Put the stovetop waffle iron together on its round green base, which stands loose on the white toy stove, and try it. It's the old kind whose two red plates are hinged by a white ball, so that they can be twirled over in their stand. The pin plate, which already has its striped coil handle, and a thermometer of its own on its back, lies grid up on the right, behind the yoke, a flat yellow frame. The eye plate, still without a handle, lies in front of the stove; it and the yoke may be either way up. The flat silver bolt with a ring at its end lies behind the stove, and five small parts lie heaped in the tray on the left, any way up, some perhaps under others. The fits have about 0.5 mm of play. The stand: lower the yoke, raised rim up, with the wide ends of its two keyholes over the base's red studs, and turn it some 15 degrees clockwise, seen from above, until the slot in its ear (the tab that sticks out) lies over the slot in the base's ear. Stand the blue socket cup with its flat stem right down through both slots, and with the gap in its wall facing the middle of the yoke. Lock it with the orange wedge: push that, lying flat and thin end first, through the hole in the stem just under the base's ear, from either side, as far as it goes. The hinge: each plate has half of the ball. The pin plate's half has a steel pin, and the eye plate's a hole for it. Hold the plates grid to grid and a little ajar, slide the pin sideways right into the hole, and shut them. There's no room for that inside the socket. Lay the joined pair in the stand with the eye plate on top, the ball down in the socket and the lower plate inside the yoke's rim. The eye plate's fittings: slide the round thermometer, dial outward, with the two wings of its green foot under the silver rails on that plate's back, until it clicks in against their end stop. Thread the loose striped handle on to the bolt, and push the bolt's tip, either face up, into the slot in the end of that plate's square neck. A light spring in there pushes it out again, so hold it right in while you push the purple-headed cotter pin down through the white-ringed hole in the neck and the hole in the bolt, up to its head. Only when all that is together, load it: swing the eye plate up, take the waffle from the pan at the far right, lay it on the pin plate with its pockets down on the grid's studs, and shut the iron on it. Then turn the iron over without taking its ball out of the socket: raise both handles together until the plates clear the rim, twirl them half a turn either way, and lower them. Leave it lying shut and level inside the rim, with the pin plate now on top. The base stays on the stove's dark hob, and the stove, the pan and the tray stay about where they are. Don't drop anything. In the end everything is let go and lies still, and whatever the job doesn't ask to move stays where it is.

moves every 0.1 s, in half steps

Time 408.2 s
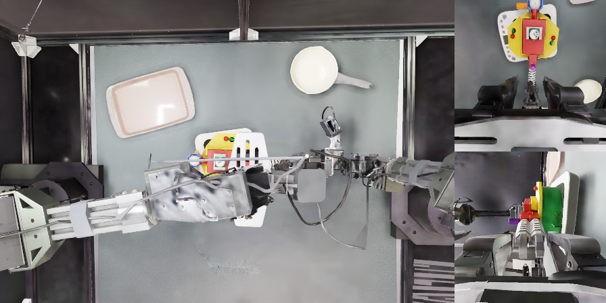C594 R515670236400501505499400500040 L502636235508600503501497600036

R498498499500500500460 L444454492502494490500
R500498500500500500462 L459472492501496494500
R500498500500500500462 L455480492500496496500
R500498500500500500462 L444482492501496494500
L436474490502494490500
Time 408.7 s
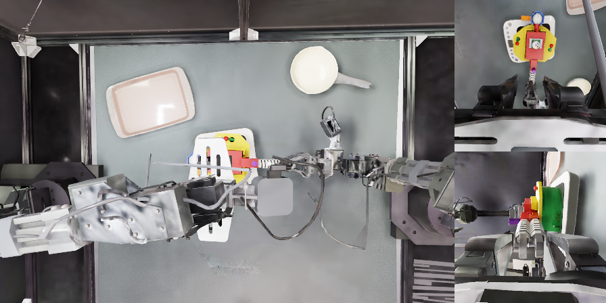C594 R515670236400501506499400500038 L491625233518598504497496600036

L454488494501496494500
L449496492500496496500
L438502491500496496500
L428496489500494491500
L451504493500496496500
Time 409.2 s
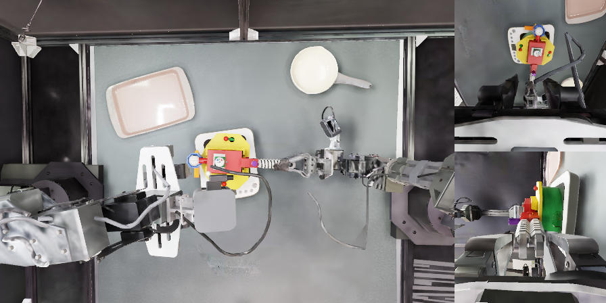C594 R515669236400501505499400500038 L477617231528596506493496600036

L449514492500496496500
L439524489499496497500
L426520488499494493500
L448524494
L449536492499496497500
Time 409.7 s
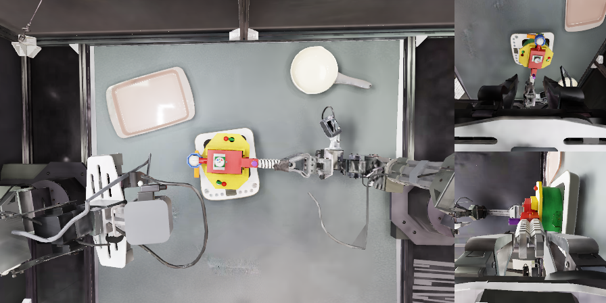C594 R515669236400501505499400500038 L463615229537592507490496599036

L441546490499496497500
L431548488499494493500
L452544493
L457554493498496499500
L451566493498496499500
